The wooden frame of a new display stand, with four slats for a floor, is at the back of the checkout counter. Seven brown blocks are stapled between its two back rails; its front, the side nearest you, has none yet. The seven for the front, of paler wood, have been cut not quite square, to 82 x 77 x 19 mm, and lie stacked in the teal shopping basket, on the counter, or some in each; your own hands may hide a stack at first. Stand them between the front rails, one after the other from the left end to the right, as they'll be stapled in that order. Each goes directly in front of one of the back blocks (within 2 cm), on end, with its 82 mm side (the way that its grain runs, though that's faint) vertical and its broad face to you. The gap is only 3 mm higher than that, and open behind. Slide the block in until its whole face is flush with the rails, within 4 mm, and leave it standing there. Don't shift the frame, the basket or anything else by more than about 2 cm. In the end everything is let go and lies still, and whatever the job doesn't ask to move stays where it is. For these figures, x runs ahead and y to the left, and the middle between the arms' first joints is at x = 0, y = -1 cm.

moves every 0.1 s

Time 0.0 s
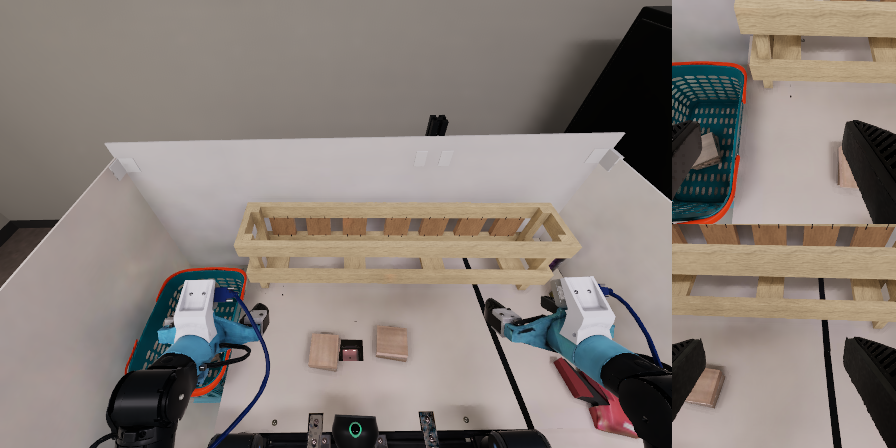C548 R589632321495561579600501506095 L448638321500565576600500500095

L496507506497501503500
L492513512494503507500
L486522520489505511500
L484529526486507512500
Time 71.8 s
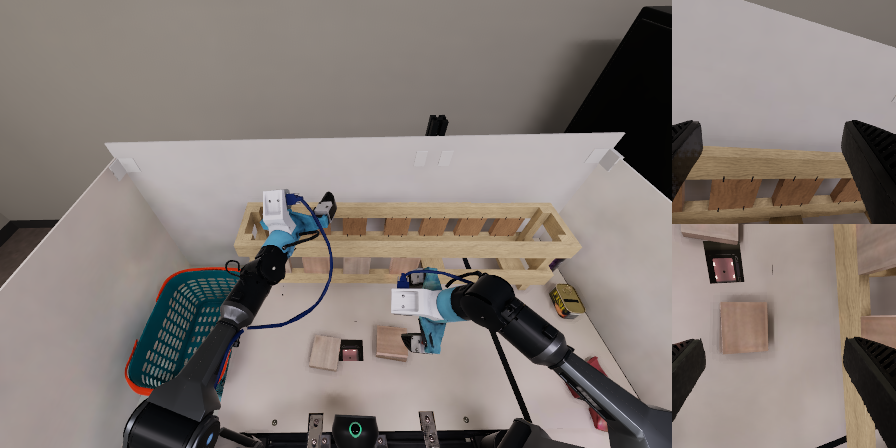C548 R539661330471590533506467594095 L484623389528511595593473476094

R469517505502477489500 L503492496
R469516505503477489500 L502491497
R469516505503476489500 L502490497
R470516504504476489500 L501492497
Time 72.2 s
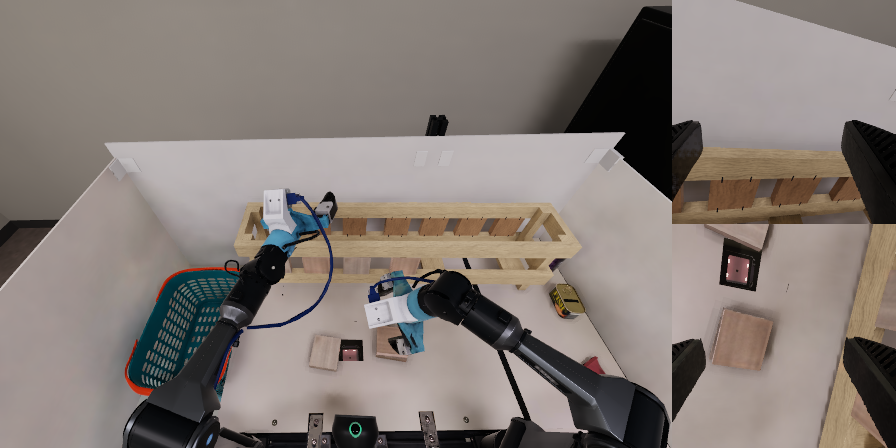C548 R528667330474593526477468592095 L484621388529510595593473475094

R470516504504476489500 L500495498
R470517504504477490500 L500497499
R470517504505477490500
R471517503505476490500
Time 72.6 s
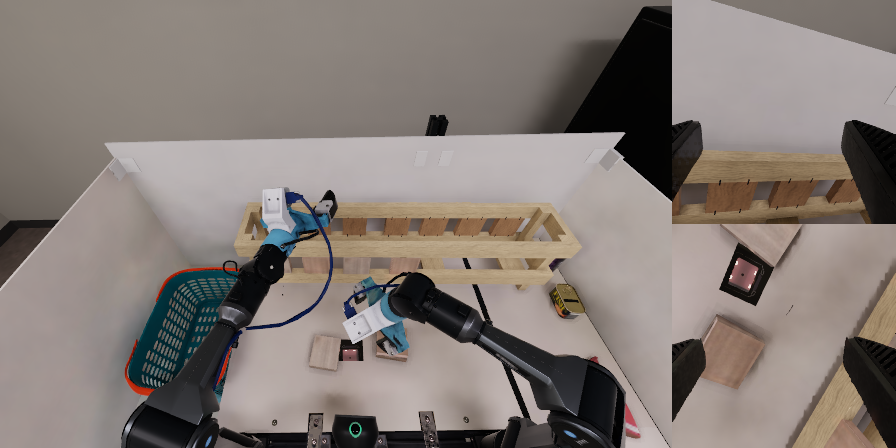C548 R520673330478595523454469583095 L484620388529509595593473474094

R471517503505476490500
R471517503505476490500
R471517502506476491500
R471518501506476491500
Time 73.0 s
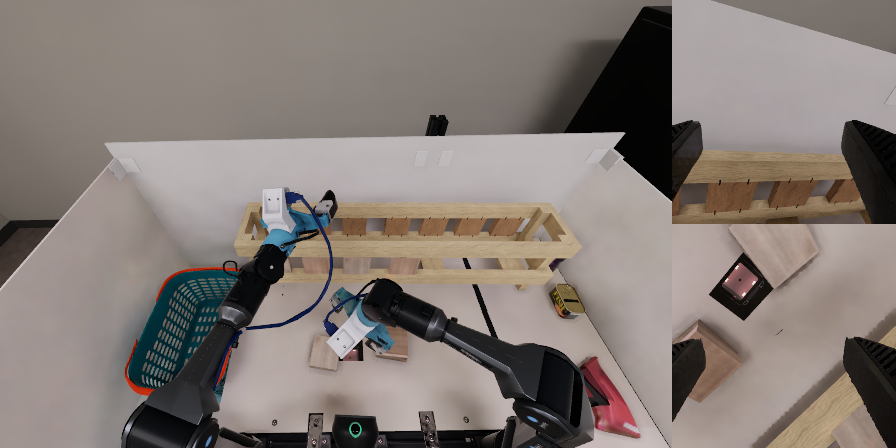C548 R510680330483596522431472567095 L484620388529509595593473474094

R472519501506476491500
R471519500505476490500
R472520500505476490500
R473522498505476490500
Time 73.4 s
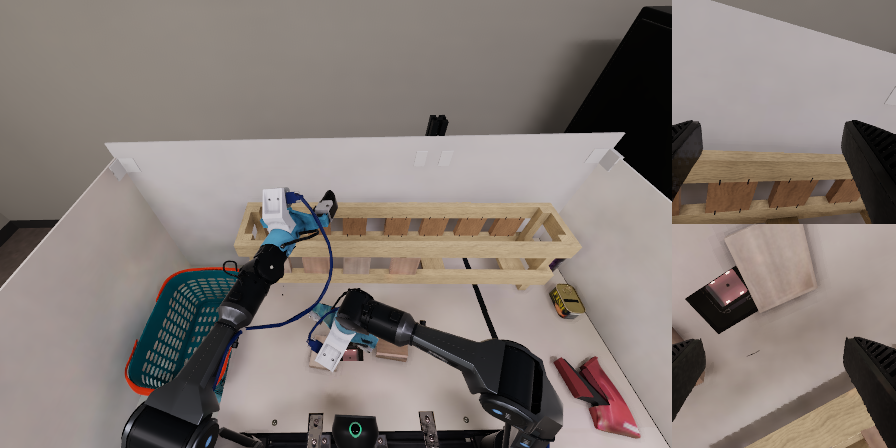C548 R499688329487597523412479541095 L484620388529509595593473474094

R476523497505477490500
R484516498504484493500
R486514499503487494500
R488512500503489495500
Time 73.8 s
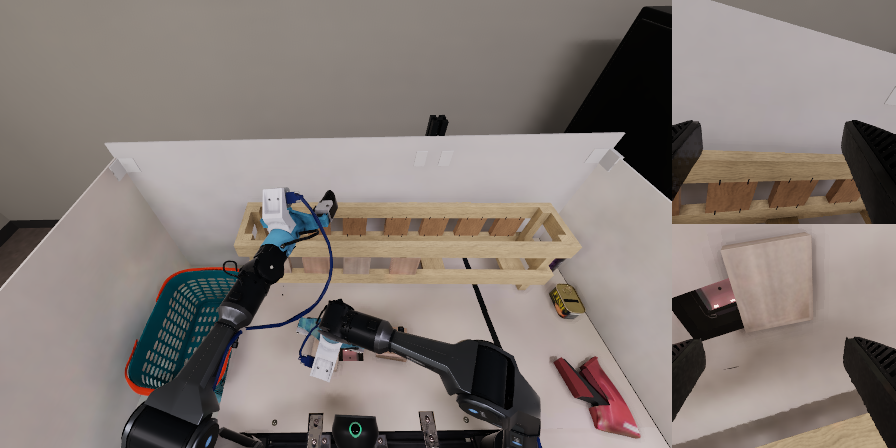C548 R494695327491597523404485524095 L484620388529509595593473474094

R488512500503489495500
R492510500502491496500
R494509500501494497500
R496507501501496498500
